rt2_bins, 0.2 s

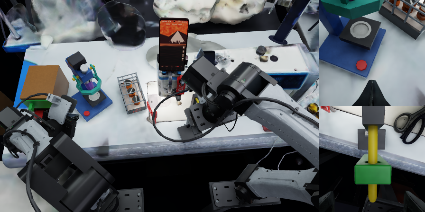R 167 -79 217, 20 6 -98, 29 -96 0, 71. L 258 307 109, 65 -39 -65, -51 -86 0, 0. Camera -105 65 826, 47 -4 -88, -8 -100 0

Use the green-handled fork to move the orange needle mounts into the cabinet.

0 129 128 128 127 129 127 98 128 128 128 128 128 128 255
